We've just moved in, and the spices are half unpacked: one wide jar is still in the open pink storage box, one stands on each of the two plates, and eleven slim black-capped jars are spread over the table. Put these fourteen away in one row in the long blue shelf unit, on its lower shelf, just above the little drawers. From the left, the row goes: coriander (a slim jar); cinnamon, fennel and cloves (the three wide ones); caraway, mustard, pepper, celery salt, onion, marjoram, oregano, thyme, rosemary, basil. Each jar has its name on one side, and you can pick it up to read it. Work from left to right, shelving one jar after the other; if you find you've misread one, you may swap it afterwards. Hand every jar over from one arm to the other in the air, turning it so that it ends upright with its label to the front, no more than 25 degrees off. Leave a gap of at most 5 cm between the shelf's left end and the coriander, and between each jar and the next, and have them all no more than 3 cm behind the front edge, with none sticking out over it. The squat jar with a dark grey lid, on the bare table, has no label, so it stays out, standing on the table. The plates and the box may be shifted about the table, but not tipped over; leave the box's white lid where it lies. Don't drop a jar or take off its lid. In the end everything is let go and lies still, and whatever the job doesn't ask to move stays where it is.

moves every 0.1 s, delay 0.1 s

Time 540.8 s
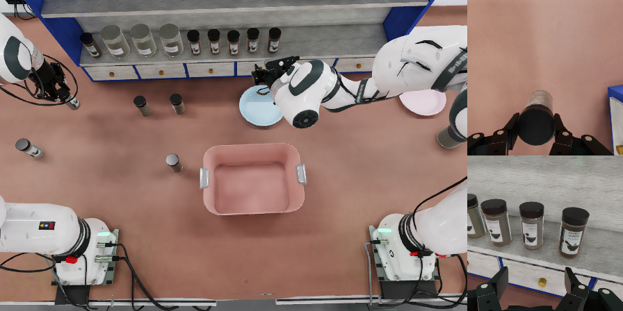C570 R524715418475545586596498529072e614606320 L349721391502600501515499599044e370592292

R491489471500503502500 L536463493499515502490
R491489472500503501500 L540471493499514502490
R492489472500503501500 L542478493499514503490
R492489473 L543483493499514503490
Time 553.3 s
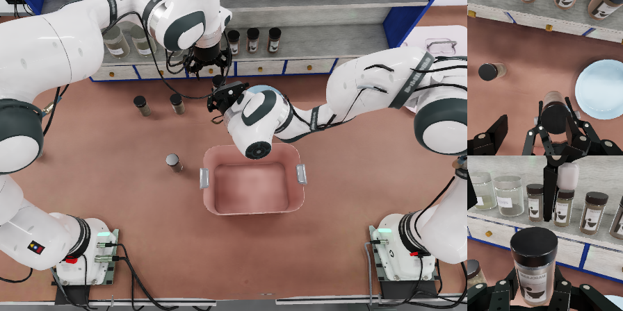C570 R488717396468546583593499537044e600614321 L476698393499600501599501516072e399601306

R539491516500502501490 L479507494498516499500
R541489515501501502490 L482505493499516498500
R543489516501501502490 L482504493499517498500
R546489517501501502490 L481504493499517498500
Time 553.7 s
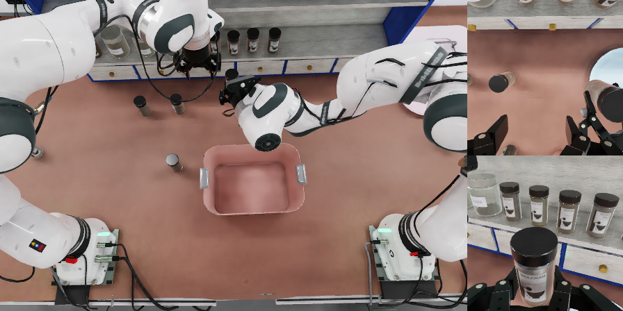C570 R499717402472547584595499532044e605612321 L469701393498600501600502500072e396600304

R546489518501501502490 L481504493498517498500
R545489518 L482504493498517498500
R545489518502500502490 L482505494498517498500
R545490518502500502490 L482505494499517498500
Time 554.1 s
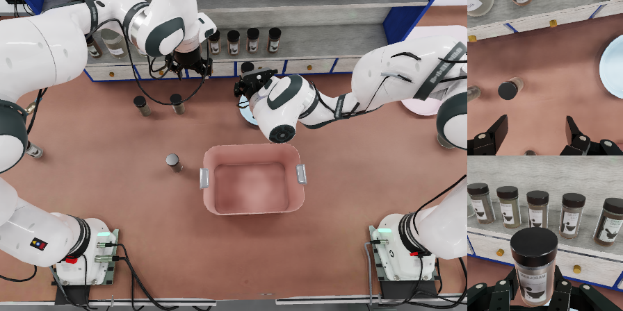C570 R512717409476548585596499528044e609608320 L462703393498600501599502483072e394598303

R544490517502500502490 L483505494499517498500
R544490517502500502490 L482504494499517498500
R545490517501500502490 L482504494499518498500
R544490516501500502490 L482504494499517498500
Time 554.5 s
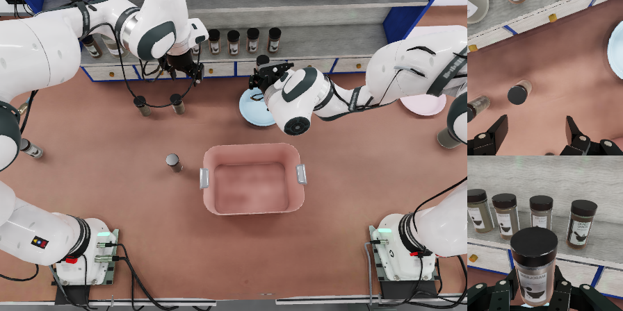C570 R525717416479547586597499524043e614606319 L456706394498600501594502467072e392597302

R544490517501500501490 L482504494498517498500
R545490517502500501490 L482504495498517498500
R543490516502500501490 L483503495499517497500
R542491518501500502490 L482504496499518497500
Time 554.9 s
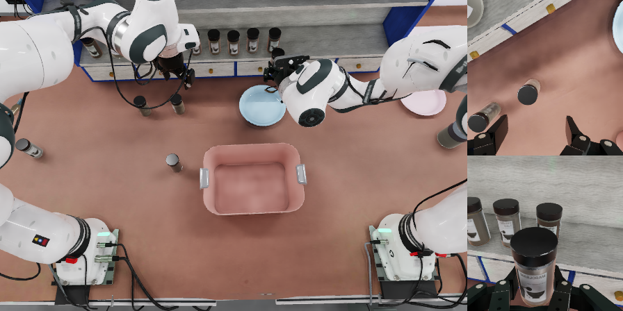C570 R538716423483547587598499520043e618604319 L449709394498600501587502452072e390596300

R541491520501500502490 L481504495499518498500
R537491520501500502490 L482503495499517498500
R529493526 L480504496499519498500
R521495532501499501490 L477506497499521498500
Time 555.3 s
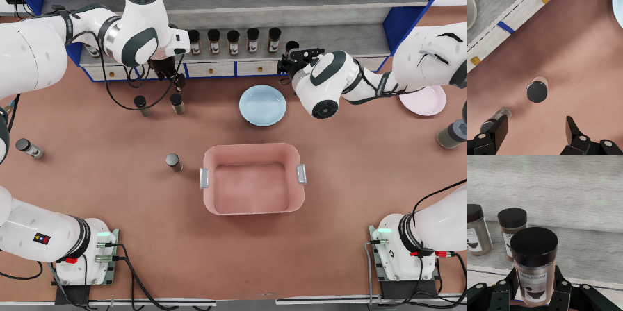C570 R549716429485546587599499517043e621604319 L444711393498600500579502439072e388596299

R508496538 L473507497499523498500
R498499542500497501490 L471508497499524498500
R490505543500496501490 L470508498499525498500
R488510543499495500490 L471508498499525497500
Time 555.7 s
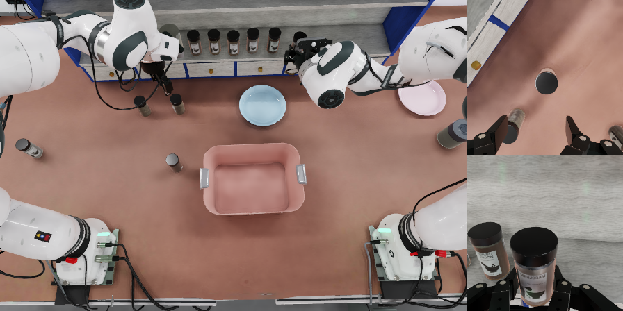C570 R554713439487545588599500514043e622606323 L433716394498600500560501420072e386595299

R489515536499495499490 L471509498500525497500
R491517529499495499490 L471509498500524498500
R493516520499495499490 L471511497500524498500
R493514513500495499490 L472512497499524498500
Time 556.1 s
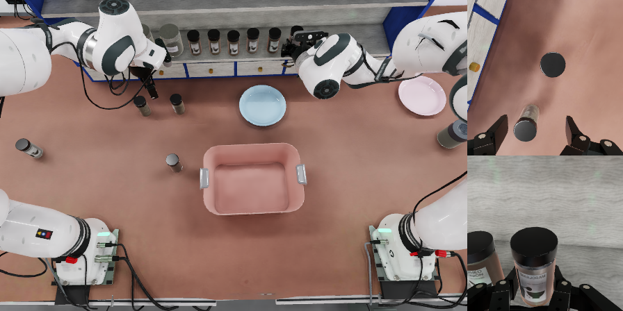C570 R552717446487546588599501514043e622610328 L424720394499600500538501408072e384595298

R494510510500494499490 L472514498500525498500
R495507508501495499490 L473516499500524498500
R496504508501495499490 L482511499500518498500
R496504508501495499490 L486512499499514499500
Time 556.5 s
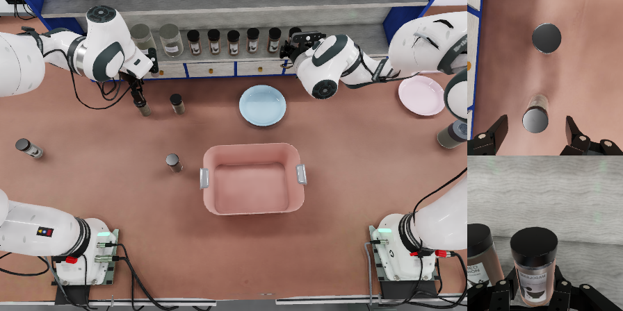C570 R552719447487546588599500515043e621612330 L414726393499600500516500401072e382595299

R496504508501496499490 L490513500499512499500
R496504508501496500490 L491514502500512499500
R497505508501496500490 L492515503500511499500
R496504509501496500490 L495512504500508499500
